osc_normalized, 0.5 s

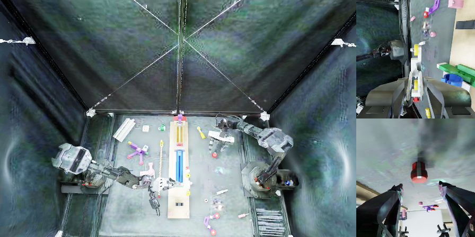R 172 -234 67, -47 15 -87, -27 -96 -2, 51. L -53 0 155, 0 -91 -42, 0 42 -91, 21. Camera -208 17 1216, 45 -1 -89, 2 -100 2

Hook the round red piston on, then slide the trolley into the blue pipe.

[0.002, 0.001, 0.003, 0.000, 0.000, 0.000, -0.70, 0.000, 0.000, 0.000, 0.000, 0.000, 0.000, 1.00]
